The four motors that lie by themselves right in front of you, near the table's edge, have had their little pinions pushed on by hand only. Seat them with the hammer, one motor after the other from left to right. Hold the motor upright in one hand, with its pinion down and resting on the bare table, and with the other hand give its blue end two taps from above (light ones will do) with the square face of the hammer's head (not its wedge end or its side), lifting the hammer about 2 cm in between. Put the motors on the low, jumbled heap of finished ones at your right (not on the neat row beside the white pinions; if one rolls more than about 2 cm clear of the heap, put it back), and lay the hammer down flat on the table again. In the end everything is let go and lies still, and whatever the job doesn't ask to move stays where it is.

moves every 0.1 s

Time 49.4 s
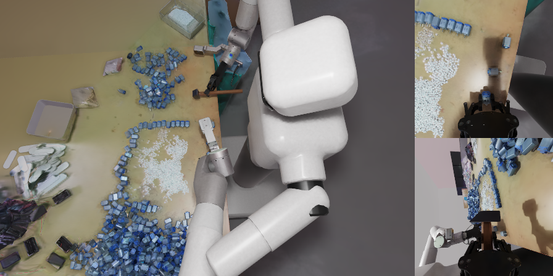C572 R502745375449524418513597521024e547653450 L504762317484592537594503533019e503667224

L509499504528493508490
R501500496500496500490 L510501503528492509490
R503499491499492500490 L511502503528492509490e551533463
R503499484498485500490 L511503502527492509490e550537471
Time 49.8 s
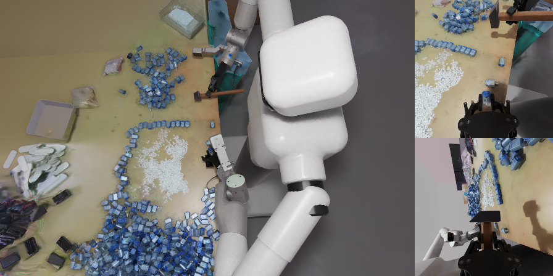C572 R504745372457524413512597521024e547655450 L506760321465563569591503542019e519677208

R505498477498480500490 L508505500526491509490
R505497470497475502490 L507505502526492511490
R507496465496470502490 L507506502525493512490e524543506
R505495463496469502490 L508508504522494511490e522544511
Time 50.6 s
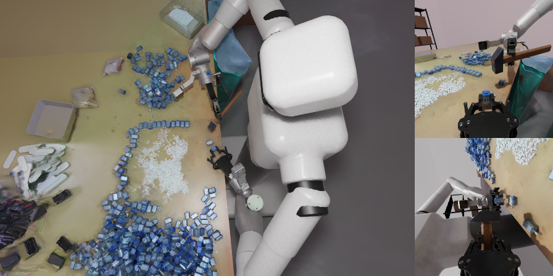C572 R515744348531517406497599517024e540680445 L508761324443506582582500557019e534704213

R502499456496487502490 L500511501
R505503462498493501490 L499507500
R504504466 L499505500
R504503476 L499502501
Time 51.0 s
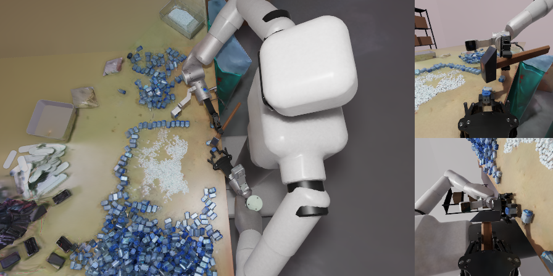C572 R516745332541515410494599514024e534691439 L508765324444505582582500557019e534706215

R504501483
R502501492
R501499496
R500499498
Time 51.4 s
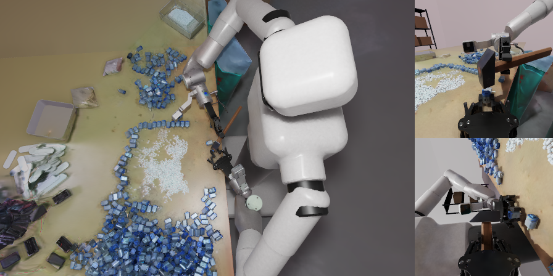C572 R517746329541515410494599513024e534694437 L508765324444505582582500557019e534706215

hold
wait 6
R499515501 L500501499
R498530502 L500502499
R498521501
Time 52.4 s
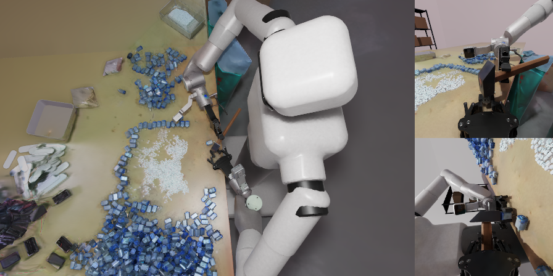C572 R517751329541514410494599512024e533696436 L508765324444504582583500557019e534706215

R499503500
R499488502
R499475502
R499480502
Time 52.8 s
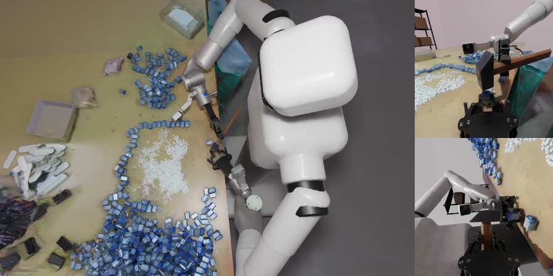C572 R517746329541514410494599513024e534695437 L508765324444504582583500557019e534707215

R500494502
R500517502
R500532501
R499522500
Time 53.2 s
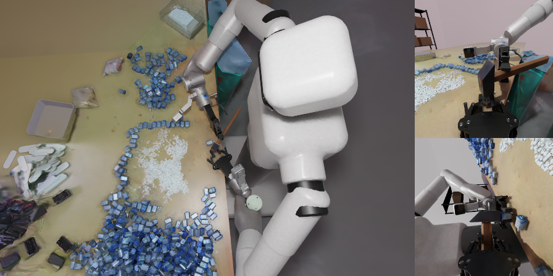C572 R517751329541514410494599513024e533696436 L508765324444504582583500557019e534707215

R499504499
R499487502e497488507
R499472502e499481512
R499478502
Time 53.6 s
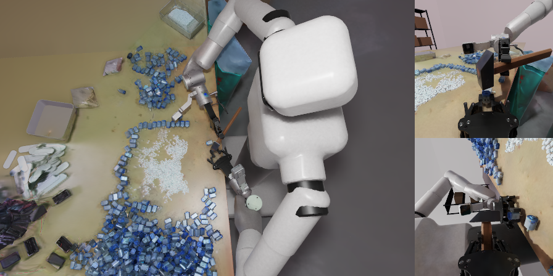C572 R517745329541514410495599513024e533693437 L508765324444504582583500557019e534707215

R499493502
R500501502
hold
hold
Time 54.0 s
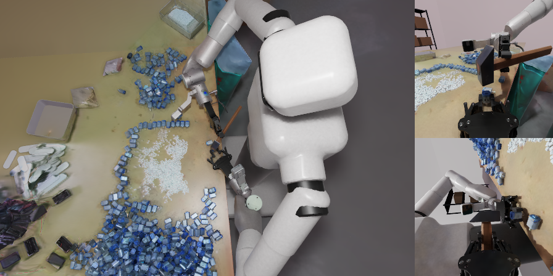C572 R516744329541514410494599513024e533692438 L508765324444504582582500557019e534707215

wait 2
R499499507
R498497513
R494495526500504499490 L500497500
R491495535501508499490 L499493500
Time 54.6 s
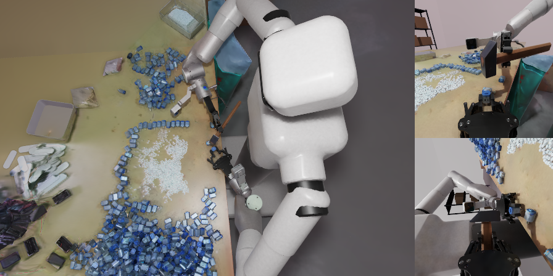C572 R516743334540513409495599512024e534689440 L508765324443505582582500557019e534706215

R489498546503516500490 L493483506497501498490
R489498550503522500490 L488475512496502497490
R491503554504527498490 L477466522494503496490
R492505553504529497490 L470465529491503494490
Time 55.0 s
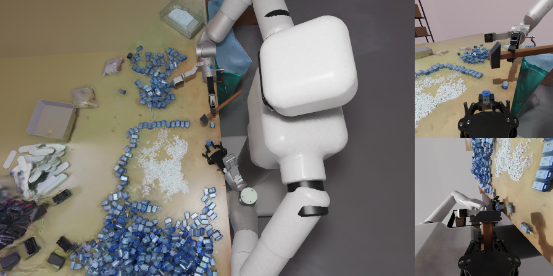C572 R508741354505516401499599516024e544670448 L502758329446519582583500555019e528699213

R495507553505530497490 L462461538490504494490
R495506552504530497490 L459461543489506494490e468482512
R496506552504530497490 L456464546488506494490e465485521
R495506551504530498490 L454468546488505494490
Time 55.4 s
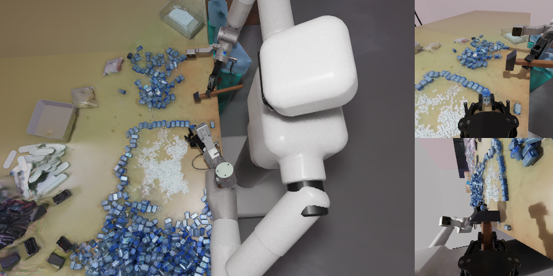C572 R502743375461520410508598518024e547655450 L485750344455543578586498551019e515692219

R497505545504526498490 L454474548487506495490
R497504538503523498490 L452481548486506495490
R498502526502516498490 L451489548486506495490
R501502517501510499490 L450494548485506495490e468487564
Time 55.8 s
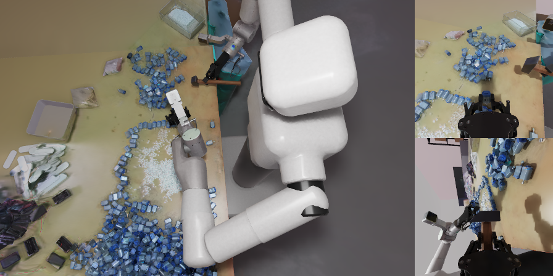C572 R500744389437524426516597518024e547650450 L467747361467564569590499544019e499686239

R500500508500504500490 L453502545485505495490e476489567
R501501502 L457505544487503495490
L466511533490503497490
L473513525492502498490
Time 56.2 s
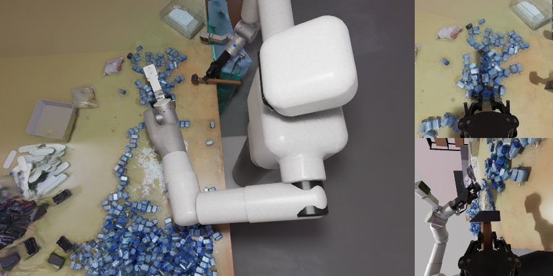C572 R500744390436524427517597518024e547650450 L452751376476578558592499539019e492682264

L485518512494501499490
L494515508
L499512503e504511505
L501509502e504511502
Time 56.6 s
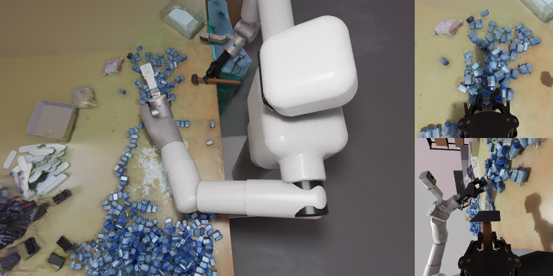C572 R500744390436524427516597518024e547650450 L449757377476580555592501539019e493683271

L503503503501500499514
L502499502501501500510
L501497502501501500507
L501498502
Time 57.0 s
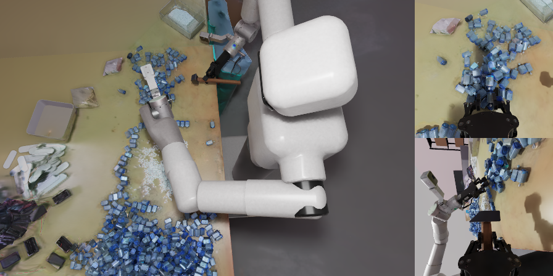C572 R500744390436524427516597518024e547650450 L449758378477580555592500539028e493684271

L500498501
L500498501
L500498501
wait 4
L500496500
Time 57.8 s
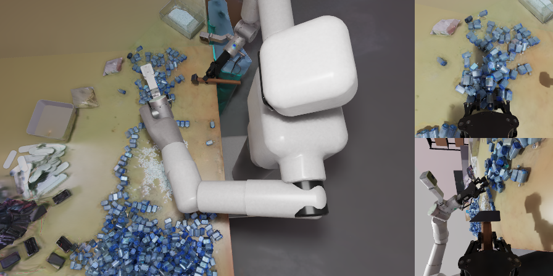C572 R500744390436524427516597518024e547650450 L449757378477580556592500538028e493684271

L501491500
L508488493498500499500
L515487487496500499500
L527490476493500498506
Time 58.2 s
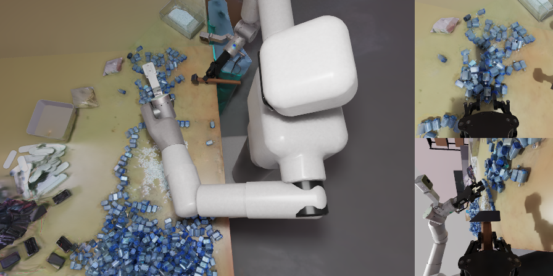C572 R500744390436524427516597518024e547650450 L454753374478583552592500539028e492682267

L537494469490500496506
L546500462488501495510
L552504459488501495507
L555507457488501494509
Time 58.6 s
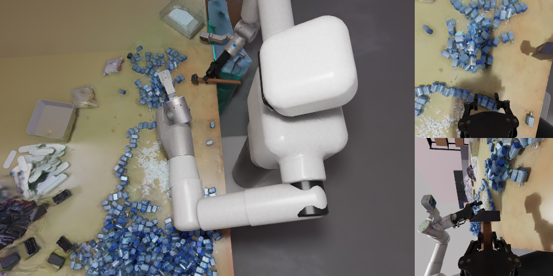C572 R500744390436524427516597518024e547650450 L472754358484592536592501539039e493683258

L555507457488501494506
L553507457487501494509e497484485
L553508456486502495507e493472489
L542506458487502497508
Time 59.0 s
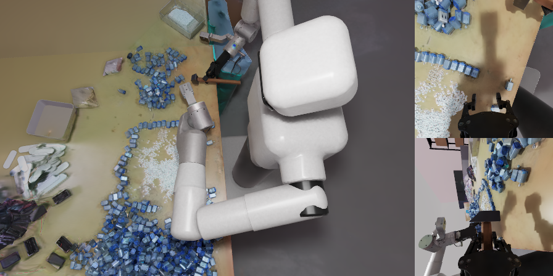C572 R500744390436524427516597518024e547650450 L494756341493598520592499538049e493679252

L538505463489502497505
L526504474492501498505e495475501
L518503483495501499500e495475504
L507501491
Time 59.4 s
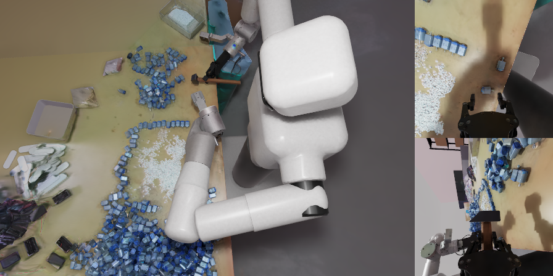C572 R500744390436524427516597518024e547650450 L504757332496599511593500538054e491671252

L503501496
hold
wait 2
L502508499497502499500
L503516500496504499500
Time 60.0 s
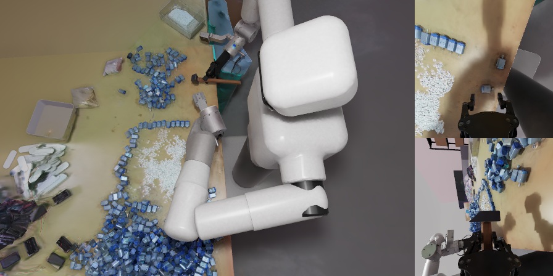C572 R500744390436524427516597518024e547650450 L504759331496600508593501536054e491671253

L503524501494506498500
L504529500493507497500e499508523
L503522500495504498500e499502519
L501513499496501499500
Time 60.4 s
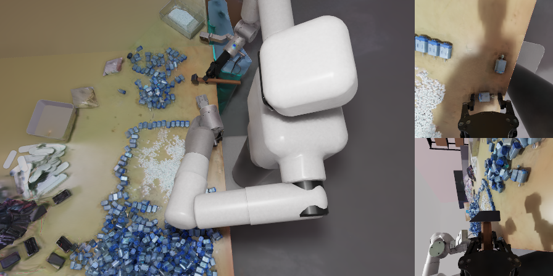C572 R500744390436524427516597518024e547650450 L506767331500600501596500529054e490673260

L499505500498500500473
L500502500500500500473
L501501500500500500482
L501501500500500499493
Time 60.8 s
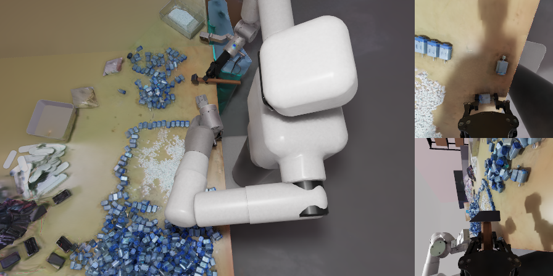C572 R500744390436524427516597518024e547650450 L505769332499600500596501529035e490673261

L501501500500500499493
L501500500500500500493
hold
hold
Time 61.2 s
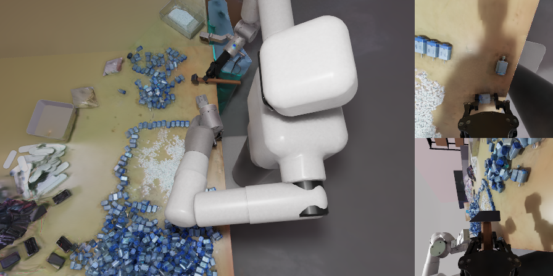C572 R500744390436524427516597518024e547650450 L505769332500600500596500529035e490673261

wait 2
L500497499500501500490
L499495499500503500490
L496490499500510500490
L494487499500516500490e498485499
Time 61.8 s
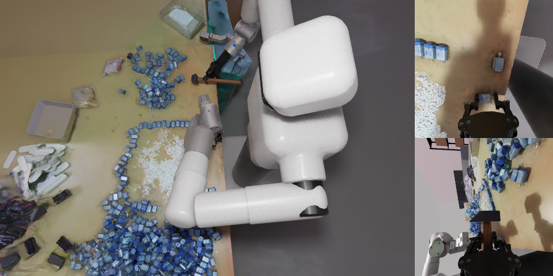C572 R500744390436524427516597518024e547650450 L505767331501600500598499519035e490672260

L492487498501522500490e498485497
L490488495500528501490
L491491494500530500490
L490493493499533501490e499447516
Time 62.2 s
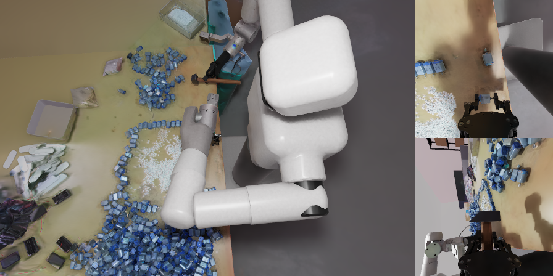C572 R500744390436524427516597518024e547650450 L503763330501600502598499482035e490663261

L490496492499536501490e502440523
L486497488498538503490e505447522
L485501487498534503490
L489504491499532501490
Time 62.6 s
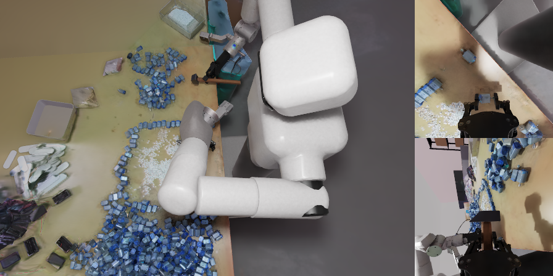C572 R500744390436524427516597518024e547650450 L500763328501600501576500436035e491647268

L490506492499529501490e501495503
L489508494499525502490e498506497
L496510497500517500490
L497510498500511500490
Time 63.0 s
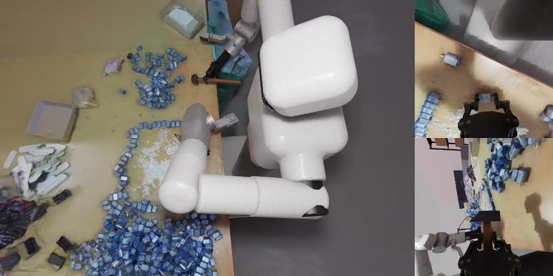C572 R500744390436524427516597518024e547650450 L497767326500600501552501415035e491646268

L498507499499506500490e497516493
L499505499e496520487
L502502503501499499517
L501500502501499499517
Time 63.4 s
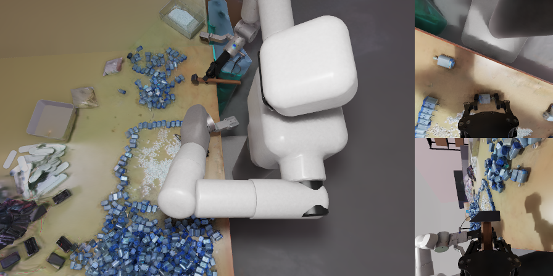C572 R500744390436524427516597518024e547650450 L496769325500600499549500413043e490651266

L500500501501500500513
L499500502
hold
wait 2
L499496501500499500500
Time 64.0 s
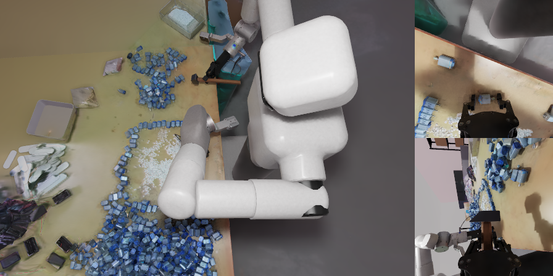C572 R500744390436524427516597518024e547650450 L496769325500600500549500413051e490651265

L499492501
L495487500500492500500
L492485499500486500500e499508482
L488485500500479501500e499516478
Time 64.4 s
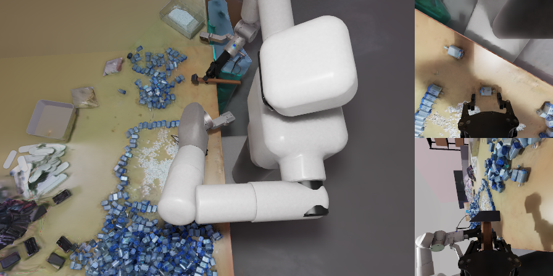C572 R500744390436524427516597518024e547650450 L494764325499600499561500421051e490652262

L490488501501473500500
L491491502500469500495
L489493502500467500495
L493495502501467500494
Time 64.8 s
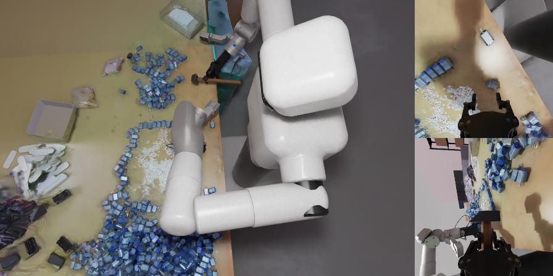C572 R500744390436524427516597518024e547650450 L489760325498600498590501456047e490659257

L496497502501466500500
L504500502500466499495
L502500501499466500500
L504501498497462501500e499489510
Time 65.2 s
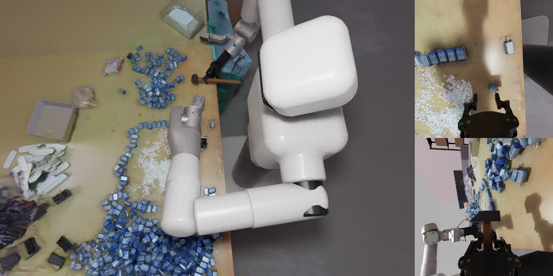C572 R500744390436524427516597518024e547650450 L491760326501600500600499494042e490661256

L508502497496457501500e499483513
L511503496496457501500
L511504493495457501500e500480515
L509504490494464501495e500486511
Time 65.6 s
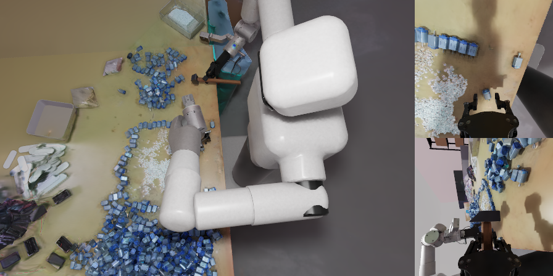C572 R500744390436524427516597518024e547650450 L495761328502600501593498536041e489658259

L507503489494475501495e500494506
L502501494497492501500
hold
hold
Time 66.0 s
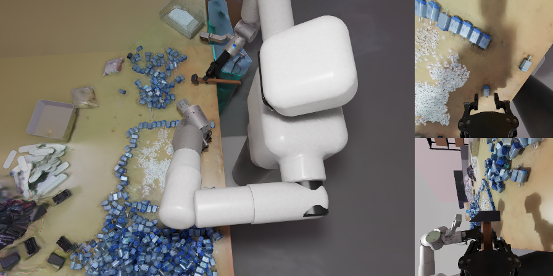C572 R500744390436524427516597518024e547650450 L496762326502600497587500549037e489656260

hold
L501506500
L502511499500499500500
L502515498
L501517498e500524495
